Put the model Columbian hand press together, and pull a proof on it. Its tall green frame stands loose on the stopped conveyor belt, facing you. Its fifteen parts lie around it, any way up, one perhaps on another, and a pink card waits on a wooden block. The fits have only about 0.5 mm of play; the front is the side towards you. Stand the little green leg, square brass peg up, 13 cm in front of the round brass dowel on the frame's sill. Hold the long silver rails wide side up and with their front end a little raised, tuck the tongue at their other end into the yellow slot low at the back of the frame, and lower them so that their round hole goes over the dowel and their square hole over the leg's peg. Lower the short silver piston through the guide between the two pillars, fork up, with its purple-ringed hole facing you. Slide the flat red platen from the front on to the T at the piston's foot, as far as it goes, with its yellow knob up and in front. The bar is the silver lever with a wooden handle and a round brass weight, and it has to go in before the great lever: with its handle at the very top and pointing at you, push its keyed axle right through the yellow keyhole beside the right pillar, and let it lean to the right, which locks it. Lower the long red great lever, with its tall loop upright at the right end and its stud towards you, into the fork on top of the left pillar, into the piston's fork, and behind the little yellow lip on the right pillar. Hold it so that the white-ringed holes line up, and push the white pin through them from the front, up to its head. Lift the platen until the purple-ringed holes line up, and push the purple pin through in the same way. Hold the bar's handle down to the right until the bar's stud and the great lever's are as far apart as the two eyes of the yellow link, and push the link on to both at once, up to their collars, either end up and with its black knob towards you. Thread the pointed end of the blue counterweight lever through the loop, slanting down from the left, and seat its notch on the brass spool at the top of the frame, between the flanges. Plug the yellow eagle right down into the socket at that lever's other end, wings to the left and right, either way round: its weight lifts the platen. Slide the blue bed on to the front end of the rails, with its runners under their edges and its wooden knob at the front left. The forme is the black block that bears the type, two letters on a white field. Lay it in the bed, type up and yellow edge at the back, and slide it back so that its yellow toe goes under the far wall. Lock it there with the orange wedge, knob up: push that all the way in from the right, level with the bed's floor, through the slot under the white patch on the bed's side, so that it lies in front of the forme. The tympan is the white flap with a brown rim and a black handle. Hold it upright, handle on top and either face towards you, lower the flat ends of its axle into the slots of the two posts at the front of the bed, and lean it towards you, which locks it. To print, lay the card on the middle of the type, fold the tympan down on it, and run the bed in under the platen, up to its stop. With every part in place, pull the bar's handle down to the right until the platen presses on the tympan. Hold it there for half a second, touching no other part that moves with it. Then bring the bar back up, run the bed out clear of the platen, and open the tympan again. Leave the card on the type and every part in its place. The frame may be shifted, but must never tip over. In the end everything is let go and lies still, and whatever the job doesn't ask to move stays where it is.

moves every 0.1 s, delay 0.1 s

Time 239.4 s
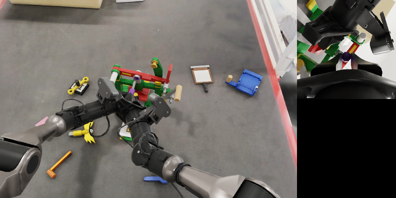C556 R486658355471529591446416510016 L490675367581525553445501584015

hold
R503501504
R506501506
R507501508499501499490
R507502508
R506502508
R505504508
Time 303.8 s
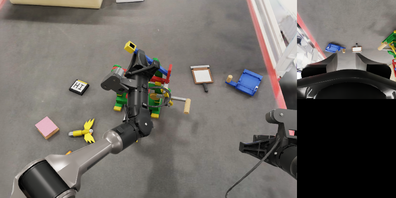C556 R573645313501579561400499504034 L494632377499484599439578513014

L488495501502498496490
L487497501502497496490
L487498501501497497490
L488500501501497497490
L489502502500497497490
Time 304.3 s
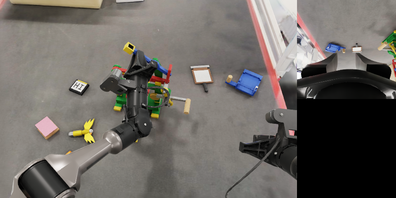C556 R573645313501579561400499504034 L493633377499484599444582513014

L490504502499497496490
L491506502499498495490
L491507502498498496490
L494507502498499493490
L497507501498500490490
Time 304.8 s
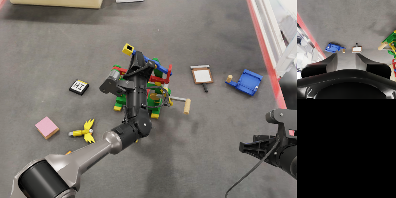C556 R573645313501579561400499504034 L492634377498485599451586512014

L497506501498500492490
L498504501498500496490
L498503501
L499502501
L499502501
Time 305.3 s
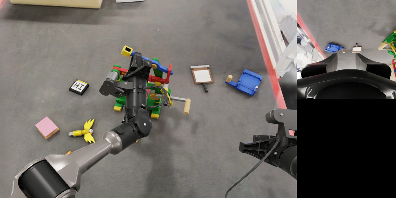C556 R573645313501579561400499504034 L492635377497487599459591510014

L499502501
L499502501
L499502501
L500501501499500502514
L501501500499501502511
L501499500500501501523
L502492498502502499515
L503489498503502498507
L503489498503502498500
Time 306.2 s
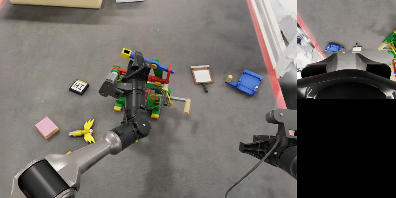C556 R573645313501579561400499504034 L491638377496490599457590508039

L502491490503501498500
L502493482503500498500
L503495475502501500500
L505495472502502500500
L507496479499505505500
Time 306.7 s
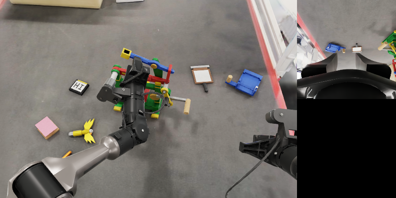C556 R573645313501579561400499504034 L490639373497491600456589506039

L508498488496508510500
L511500493494511514500
L514502494493513517500
L514503493493513518496
L513504492493514518500
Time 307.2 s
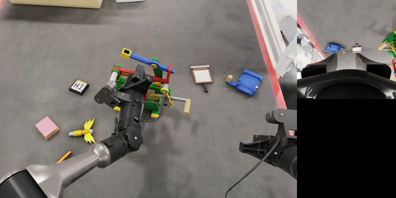C556 R573645313501579561400499504034 L492642367509501600443582504039

L512506490493514518500
L512507488493514517500
L511508486494514517500
L510509485494515517500
L509510483494515517495
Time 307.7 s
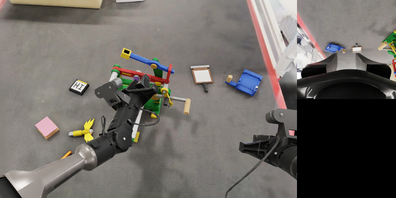C556 R573645313501579561400499504034 L496646362527517595425566509036

L508511482494515516495
L507512480494515516500
L506513479494515515500
L505514477494516515500
L504515476494516515500
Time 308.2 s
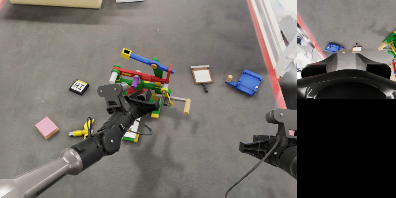C556 R573645313501579561400499504034 L498652353541534585415547522031

L501517478494516515500
L500518481495516515500
L497521491495515515500
L495524499495514516500
L490524506495513516500
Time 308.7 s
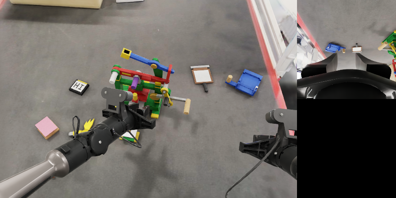C556 R573645313501579561400499504034 L496659344550549571413528541031

L487524511496513515500
L484524512496513515500
L483524512495513514500
L482524509494513513500
L480525507493514513500
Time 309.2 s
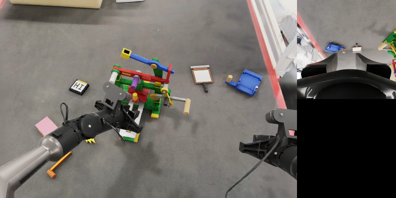C556 R573645313501579561400499504034 L487668348549564559420506559031

L477525505492515513500
L476525503491515512500
L473525500491515511500
L473525497490516510500
L471524493489516509500
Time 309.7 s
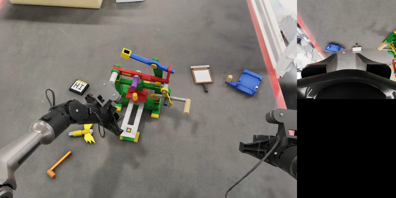C556 R573645313501579561400499504034 L472678350543580542438492578031

L470523491488516508500
L483516492490511504500
L482514491490510503500
L478514490489511504500
L482513489489510503500
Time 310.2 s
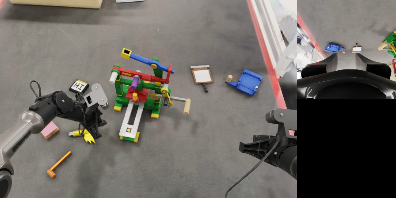C556 R573645313501579561400499504034 L460684349538588529455490589031

L477512489489510503500
L477511488490510503500
L477510488490510502500
L487508489491507500500
L493508489491505499500
